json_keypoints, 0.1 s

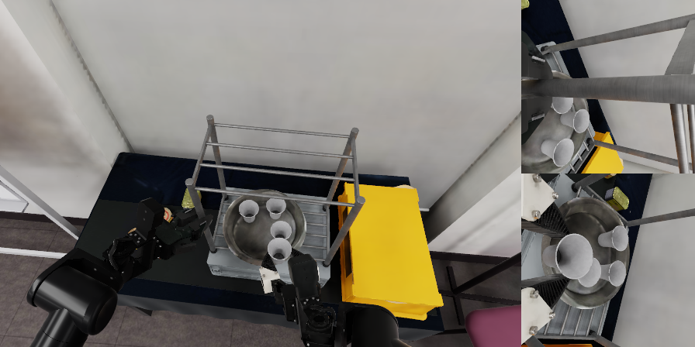R 444 -15 259, 72 26 -64, 33 -94 -1, 52. L 493 192 349, 74 -47 -47, -53 -85 0, 18. Camera 152 3 1051, 57 7 -82, 12 -99 0
{"right": {"points": [357.5, -46.1, 335.9, 431.8, 19.0, 258.9, 456.0, -49.0, 258.5]}, "left": {"points": [403.5, 248.6, 405.6, 482.7, 175.9, 348.9, 503.1, 208.0, 348.9]}}

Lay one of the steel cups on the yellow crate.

{"right": {"points": [354.3, -57.7, 336.3, 433.5, -12.3, 256.9, 444.2, -41.5, 257.0]}, "left": {"points": [403.6, 248.7, 405.5, 487.5, 183.5, 348.9, 498.2, 200.4, 348.9]}}
